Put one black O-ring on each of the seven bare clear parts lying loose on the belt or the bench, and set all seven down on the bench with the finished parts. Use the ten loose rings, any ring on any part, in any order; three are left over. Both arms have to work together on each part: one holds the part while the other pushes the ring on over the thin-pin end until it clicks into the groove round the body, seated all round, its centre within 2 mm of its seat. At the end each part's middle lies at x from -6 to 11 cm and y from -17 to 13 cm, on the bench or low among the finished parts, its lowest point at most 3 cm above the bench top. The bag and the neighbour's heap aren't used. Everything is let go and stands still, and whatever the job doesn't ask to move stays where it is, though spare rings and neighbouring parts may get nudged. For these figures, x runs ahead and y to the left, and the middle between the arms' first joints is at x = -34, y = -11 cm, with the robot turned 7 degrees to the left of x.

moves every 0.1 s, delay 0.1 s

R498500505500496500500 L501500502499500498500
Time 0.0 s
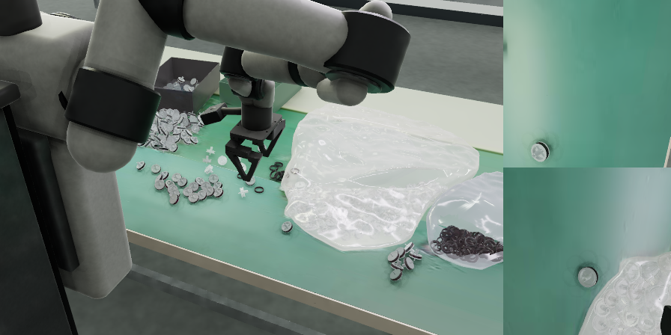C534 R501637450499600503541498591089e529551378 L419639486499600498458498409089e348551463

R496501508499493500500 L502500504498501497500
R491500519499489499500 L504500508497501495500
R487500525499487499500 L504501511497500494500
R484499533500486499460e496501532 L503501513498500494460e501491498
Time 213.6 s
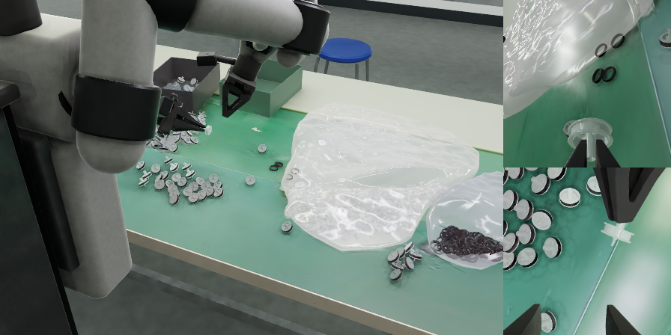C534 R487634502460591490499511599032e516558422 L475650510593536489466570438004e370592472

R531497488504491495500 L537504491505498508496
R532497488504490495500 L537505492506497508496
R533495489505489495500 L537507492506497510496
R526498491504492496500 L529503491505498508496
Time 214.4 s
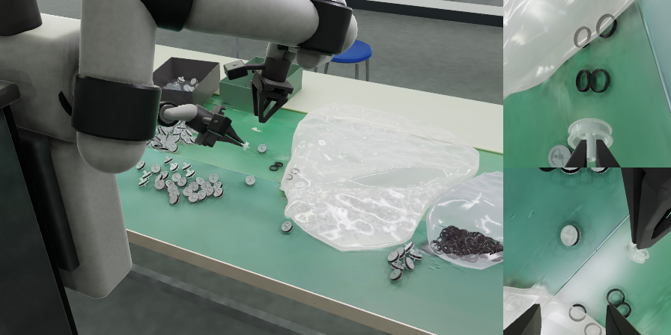C534 R505633494472596491469501595032e521555413 L496657505579560506452568444004e382592474

R528497492507487494500 L530504492507496514496
R526497493507487494500 L527505492507497514496
R523497495507487495500 L525506493507497513496
R521497495507487495500 L520508496507496513496
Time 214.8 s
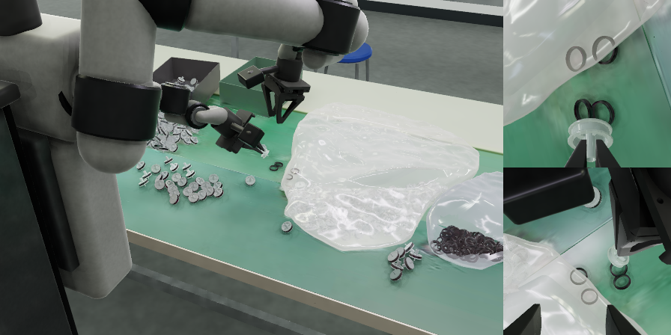C534 R514632490482598496448494585032e523553410 L508660501564575518441563449004e396592475

R515499497505493496500 L513504497504498508496
R513499496504493496500 L512502497504498507496
R512499496504491496500 L509505500505497509496
R511498497504491497500 L508507498504497509496
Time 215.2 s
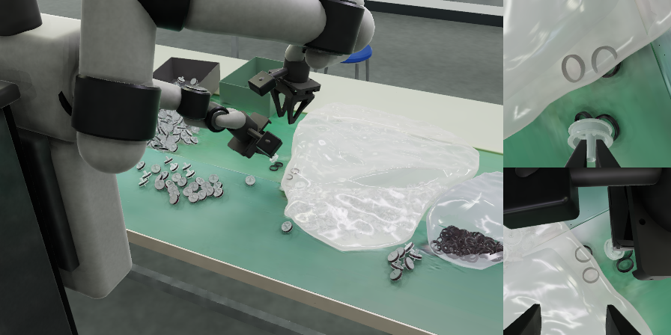C534 R519631489487599500438492578032e523553409 L512663501555580524437559450004e404591474

R509498499504494498500 L510503495502500504496
R507500499503496498500 L507503499
R506501498502497498500 L503506500
R505500498502497498500 L502505500
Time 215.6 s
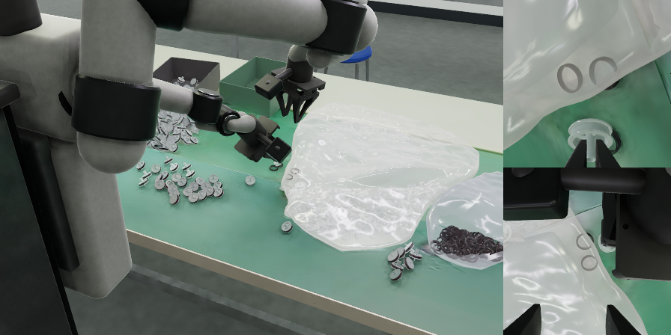C534 R521630489489599503431490572032e524552408 L514664500550582528434557451004e410591473

R504500499502497499500 L503504497
R504500499 L505503497
R504501499 L504504498
R504501499 L503504498
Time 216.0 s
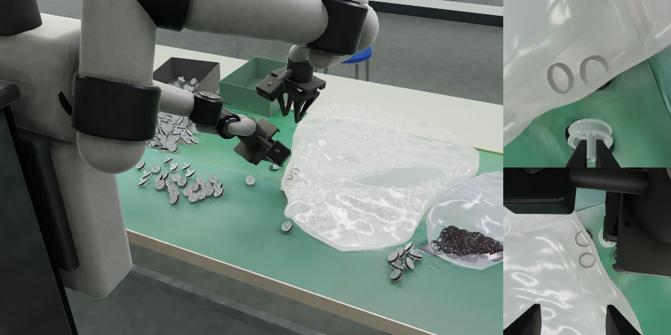C534 R521630488490599505429490569032e524552407 L514666500550582528434556451004e410592472

R504501499 L503501499
R502500500 L503499499
L503499500
L503499500
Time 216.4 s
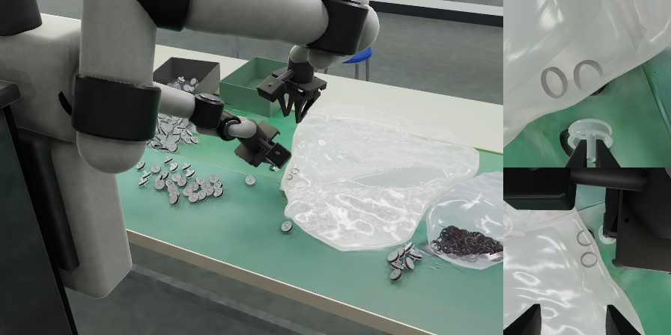C534 R522630488490599505429490569032e524552407 L514667500549583527433556451004e411592472

L503498500
L502499499
hold
hold
hold
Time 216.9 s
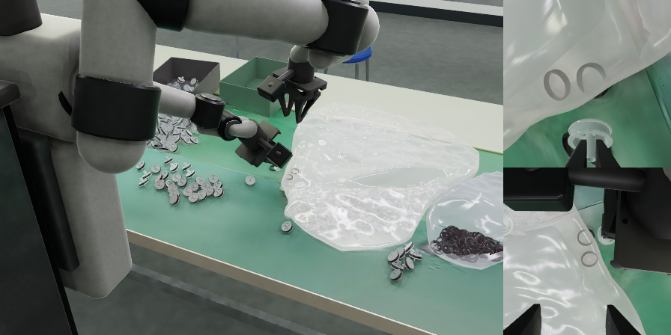C534 R522630488490599505429490569032e524552407 L515667499550582527434556451004e411592472

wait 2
L501502500
L503504499
L504507498
L505508497
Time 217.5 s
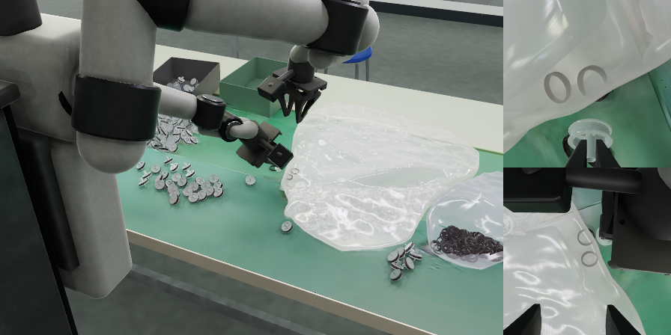C534 R522630488490599505429490569032e524552407 L516668500550582528434556451004e412593471

L504507498
L503505498
L502504499
L502505499
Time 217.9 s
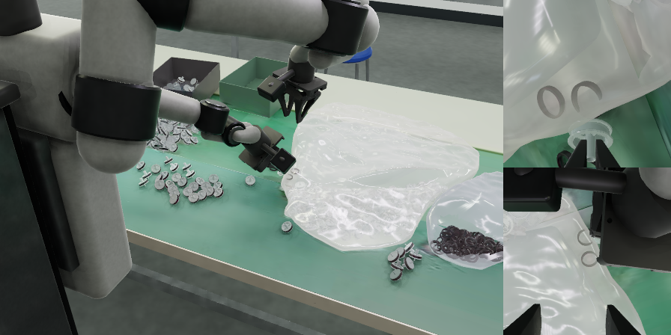C534 R522630488490599505429490569032e524552407 L517670499550582527434556451004e414594470

L502506500
L501504499
L501502499
L501502499
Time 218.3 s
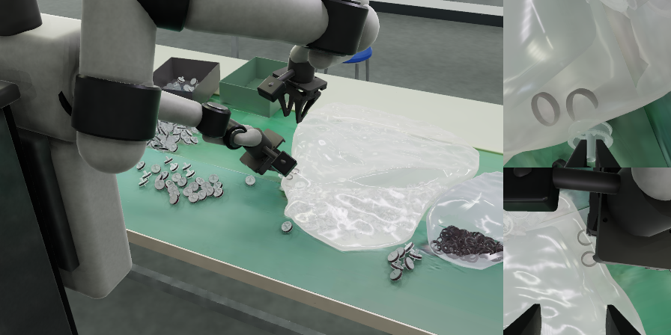C534 R522630488490599505429490569032e524552407 L518672499550582527434556451004e415595469

L501502500
hold
hold
L499502500
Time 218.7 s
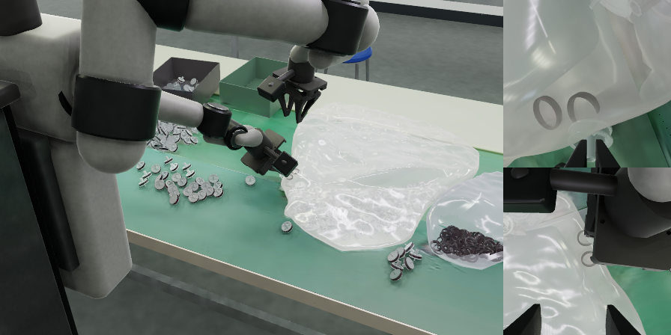C534 R522630488490599505429490569032e524552407 L518672499550582527434557451004e416595469

L499502500
L498502500
L498502500
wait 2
L498503499499498501496
L497505498498497501496
L493505497498495501496
L490505496498494502496
L488505495497493502496
L486505496496492502496
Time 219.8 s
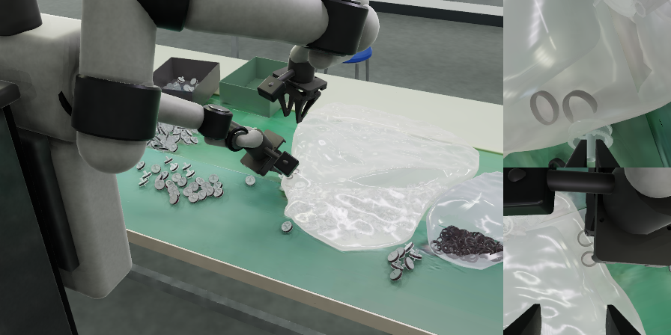C534 R522630488490599505429490569032e524552407 L517672499548582530437556447004e415596468

L484506497496491503496
L482506497496490504496
L481505497495490504496
L480505497495489504496
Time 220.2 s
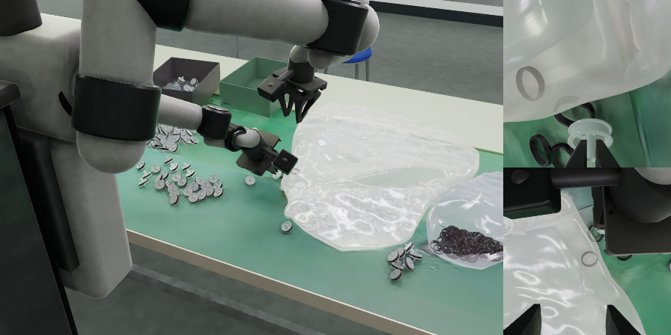C534 R522630488490599505429490569032e524552407 L513672498544584532443554438004e414597468

L482506498495490504496
L485505498496492503496
L487505499496494503496
L489505500497495502496
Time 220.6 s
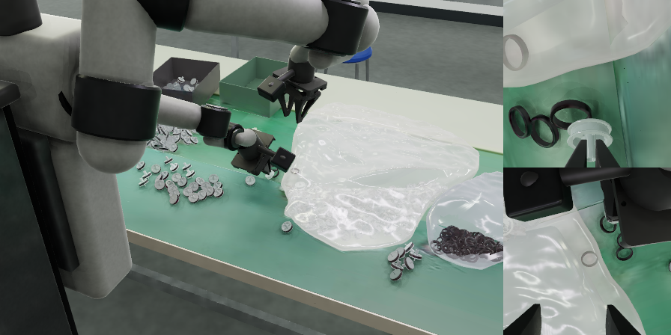C534 R522630488490599505429490569032e524552407 L509672498538586534450550430004e413598468

L489499499497497502496
L489493498498498502496
L489489499
L492486499
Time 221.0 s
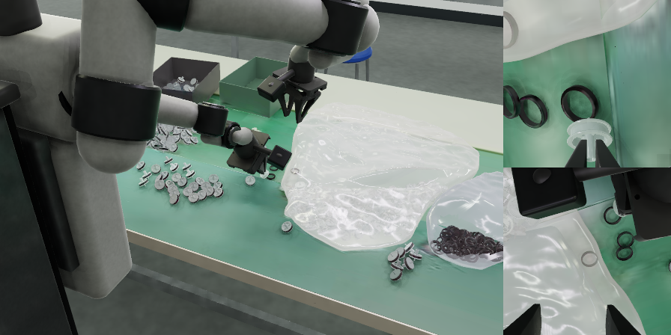C534 R522630488490599505429490569032e524552407 L505671498535587533451548427004e411598469

L496489500
L497495501
L497499499
L498499498
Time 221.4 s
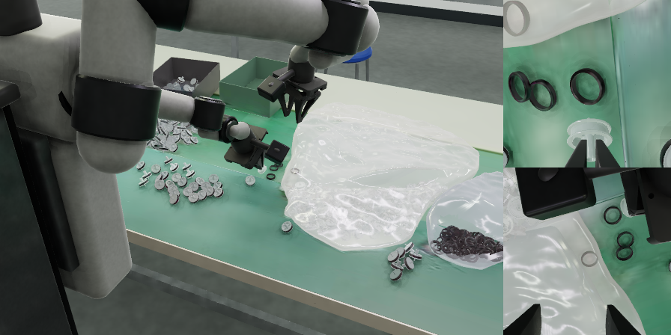C534 R522630488490599505429490569032e524552407 L505668498535587534451548427004e409596470

L499499498
hold
hold
hold
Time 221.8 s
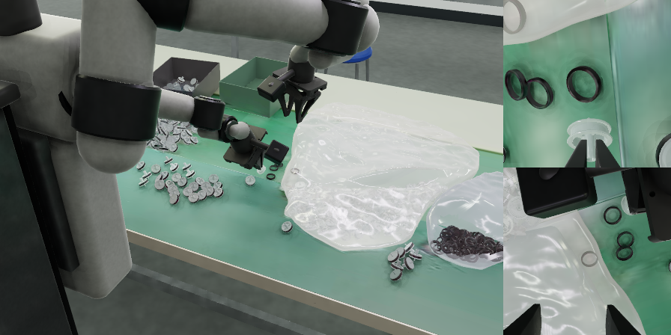C534 R522630488490599505429490569032e524552407 L504668498535588533451547427004e409596471

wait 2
L500495500
L500490500
R499505501502497498500 L491483504498501496496
R498509501504493497500 L481479507496501493496
R493515501506491496500 L469482515495500491496
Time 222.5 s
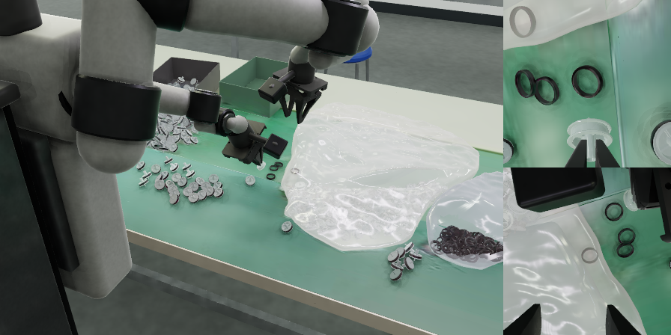C534 R522632489493599508426489566032e525553407 L502662497539587528452546425004e402594472

R493519501506491496500 L465484517495499491496
R494519501506492497500 L467487515496499491496
R493524500506492497500 L467491512495500491496
R491528501506491496500 L466491512494500489496
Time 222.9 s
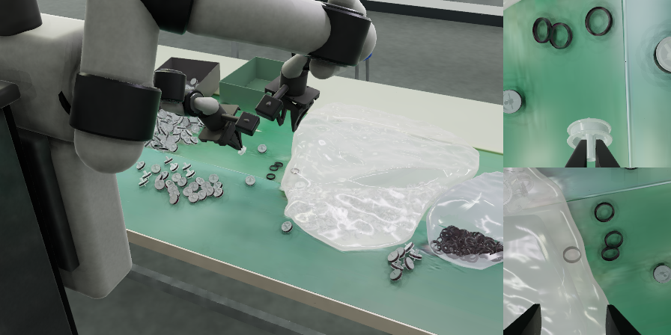C534 R519639491496599517417488554032e525557406 L490656501550584521457545422004e384591474

R491525500505492496500 L471492512496499491496
R490525501506491496500 L469493511495499491496
R488526504508489496500 L470490509492500488496
R492520501505493497500 L477493510496499492496
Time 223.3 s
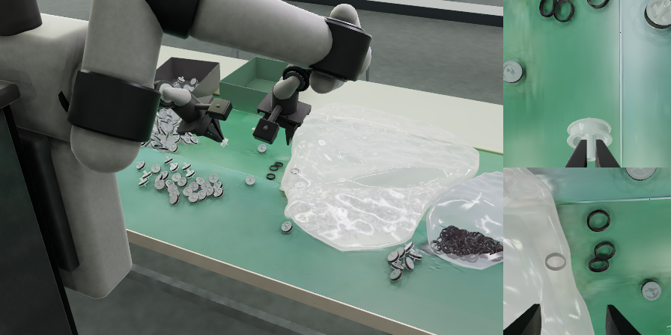C534 R516649492500597526410489541032e526561405 L480650504563577512463543418004e370589473

R492520500505492497500 L476498510496499492496
R491519505508489496500 L478494505493501488496
R490522505509487495500 L472491512493499486496
R489525503508487495500 L471493512493499487496
